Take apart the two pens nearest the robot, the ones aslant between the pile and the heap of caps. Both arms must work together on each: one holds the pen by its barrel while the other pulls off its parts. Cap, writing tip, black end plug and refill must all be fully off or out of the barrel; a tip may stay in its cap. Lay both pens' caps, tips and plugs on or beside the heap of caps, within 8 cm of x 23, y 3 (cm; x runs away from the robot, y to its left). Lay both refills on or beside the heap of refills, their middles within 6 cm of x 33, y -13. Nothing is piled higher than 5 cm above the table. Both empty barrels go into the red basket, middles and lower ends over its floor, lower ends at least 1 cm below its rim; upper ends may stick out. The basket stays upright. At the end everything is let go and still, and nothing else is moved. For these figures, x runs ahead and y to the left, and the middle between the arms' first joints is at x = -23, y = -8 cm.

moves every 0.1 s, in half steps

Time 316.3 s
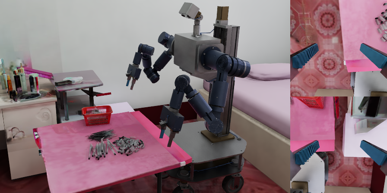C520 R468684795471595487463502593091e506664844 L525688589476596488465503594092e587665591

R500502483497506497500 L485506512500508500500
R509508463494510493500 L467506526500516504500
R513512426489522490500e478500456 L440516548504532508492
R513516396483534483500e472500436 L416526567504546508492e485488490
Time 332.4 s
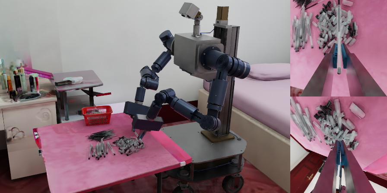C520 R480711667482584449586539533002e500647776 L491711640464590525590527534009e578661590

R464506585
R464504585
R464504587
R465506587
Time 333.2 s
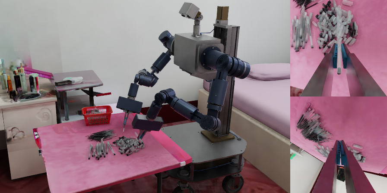C520 R465713693475585454596528500002e497658796 L491711640464590525590527534009e578661590

R475508497496570477499 Le503508510
R473508498496570477499
R473510498496568477499
R473512498496568477499
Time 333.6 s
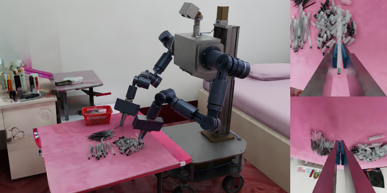C520 R459717694470590469581507442002e503657784 L492711640465590525591527533009e579661590

R480522497495554483499
R486534497498540489499
R492528499498520493499
R499516497
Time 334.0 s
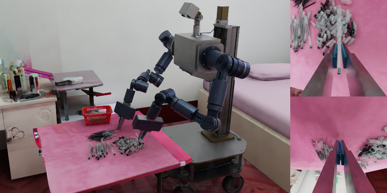C520 R456722693470592474564500423002e505654778 L492711640465590525591527533009e579661591

R500510500500500500517
R500502500500500500517
R503482503500500500506 L493498512
R507464505 L489498524
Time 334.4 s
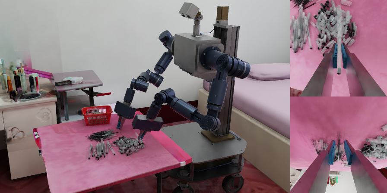C520 R457720694470592474565500424019e505654779 L492712641465590525591526533009e577662593

R518458504503472510500 L481498546502500501493
R526454505504444518500 L473496567
R526472505505438521506e476514553 L471496572502502501493
R523488502505436521506 L471496572
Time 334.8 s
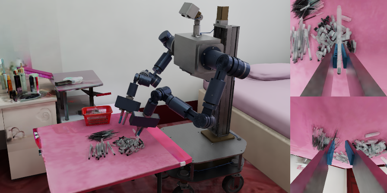C520 R460712694469589466586510450023e501657786 L487712653465590526591526533009e572663600

R524492498505432521505 L471494572504500501493e470508570
R522496498504434523500 L471494572e475508574
R523496496504434523505 L477494556
R524496494505434521500 L485496535
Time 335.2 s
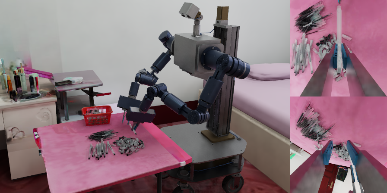C520 R467711693477585454595530507031e496657795 L481711668464589527591526534009e566663614

R525498477505446517500 L492498516
R529498462503456514500e498490482 L499500504e503508520
R521496465500476506500e509498476 Le507510522
R512498473
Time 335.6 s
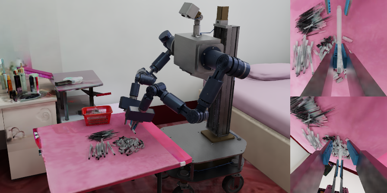C520 R472711686482585450587537533032e495655794 L480710669464589527591527533009e565664617

R506500485
R503500497
hold
hold
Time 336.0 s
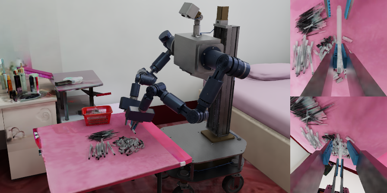C520 R473711685483585450587537533032e495655793 L480710669464589527590527533009e565664617

R504502495500502500487
R506506489500502500487
R505502493499500502495
hold
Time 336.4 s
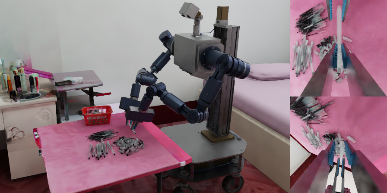C520 R473711684481584449587538531020e496655791 L480710669464589527590527533009e565664617

R500500500500500500481
R500502500500500500481
R500500500500500500493
R500500500500500500493
R500500500500500500493
hold
L500498500501500498517
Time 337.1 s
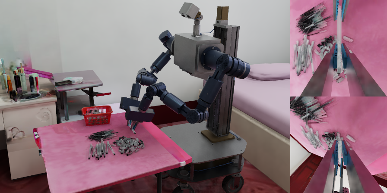C520 R473711684482584449587538532008e496655791 L480710669464589527590526534013e565664617

L500498500501500498517
L503502486494498498507
L508504473489498496500
L515506454482496491500
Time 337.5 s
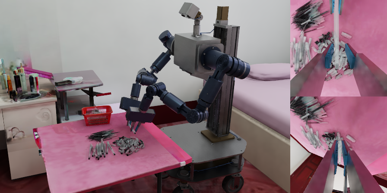C520 R473711684482584449587538532008e496655791 L482711665467592522591525533025e565664617

L520506441475492487500e488494515
L516504451478492490500e490496520
L512504468486494493500
L506502483493498495500
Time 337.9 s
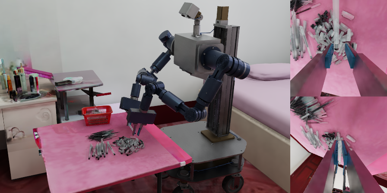C520 R473711684482584449587538532008e496655791 L485713656472596508591524534025e563662619

L500498496
hold
hold
hold
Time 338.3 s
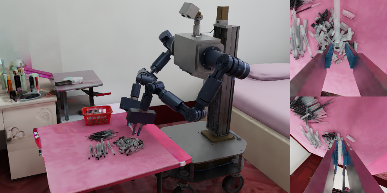C520 R473711684482584449587538532008e496655791 L485712655473596507591524534025e563662619

L498500493500500500492
L497502484500500500492
L500500489
hold
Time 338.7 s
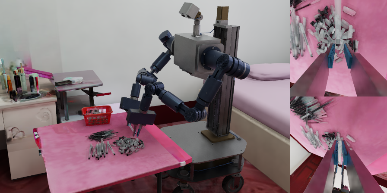C520 R473711684482584449587538532008e496655791 L485713654473596506591523534019e563662618

L500500500500500500482
L498500499500500500482
L500500500500500500494
L500500500500500500494e503504510
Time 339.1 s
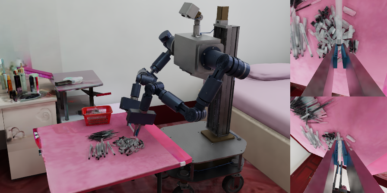C520 R473711683482584449587538531008e496655791 L485712654473596506591524534008e563662618

L500500500500500500494e502504511
hold
hold
hold
L502500494
